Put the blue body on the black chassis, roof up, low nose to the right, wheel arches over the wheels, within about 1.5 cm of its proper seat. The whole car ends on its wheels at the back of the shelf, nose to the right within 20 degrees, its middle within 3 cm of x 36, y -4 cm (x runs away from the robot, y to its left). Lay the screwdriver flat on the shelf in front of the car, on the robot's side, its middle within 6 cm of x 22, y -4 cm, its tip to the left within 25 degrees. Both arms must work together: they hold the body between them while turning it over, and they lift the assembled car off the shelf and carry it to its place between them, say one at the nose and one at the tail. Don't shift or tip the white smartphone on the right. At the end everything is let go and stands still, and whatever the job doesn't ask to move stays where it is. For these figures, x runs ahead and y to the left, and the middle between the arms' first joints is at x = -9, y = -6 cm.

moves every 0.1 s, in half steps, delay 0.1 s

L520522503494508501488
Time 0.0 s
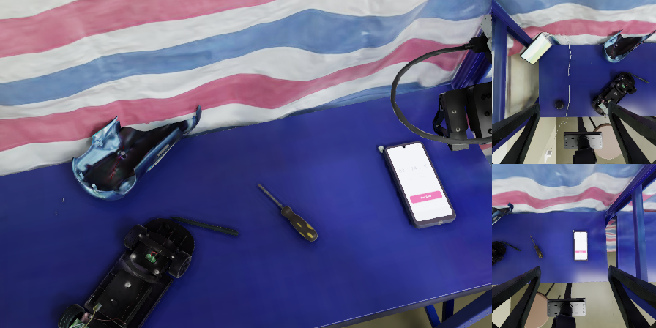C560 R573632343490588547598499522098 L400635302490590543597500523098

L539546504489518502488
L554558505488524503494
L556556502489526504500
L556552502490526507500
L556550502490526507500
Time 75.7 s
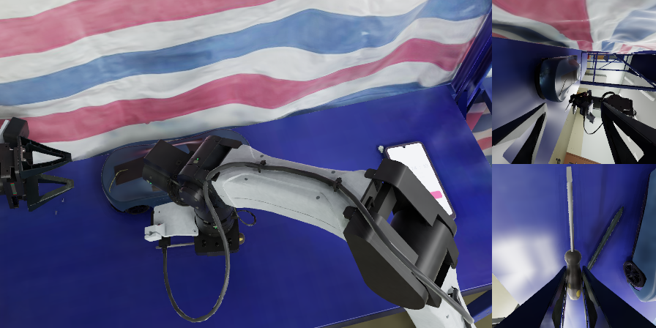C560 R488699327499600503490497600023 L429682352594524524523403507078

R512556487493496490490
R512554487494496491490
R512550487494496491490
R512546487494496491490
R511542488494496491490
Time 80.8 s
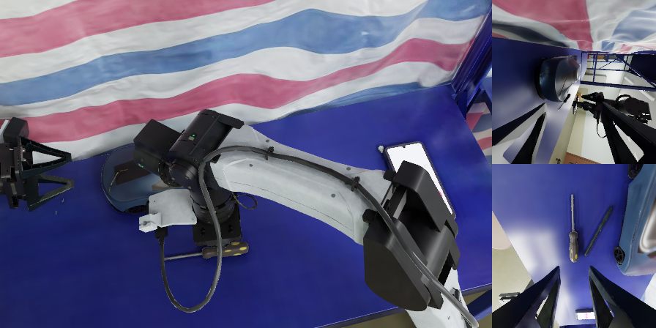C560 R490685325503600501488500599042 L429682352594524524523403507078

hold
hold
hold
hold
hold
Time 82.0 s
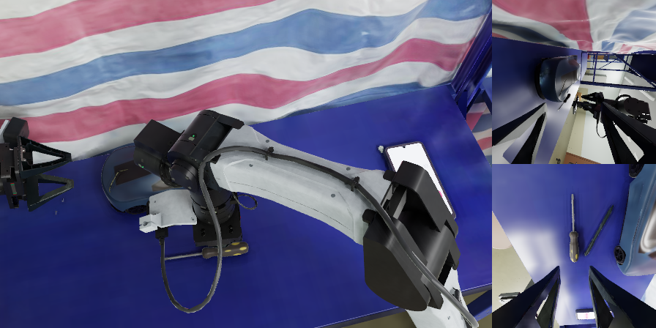C560 R490685325503600501488500599042 L429682352594524524523403507078

done
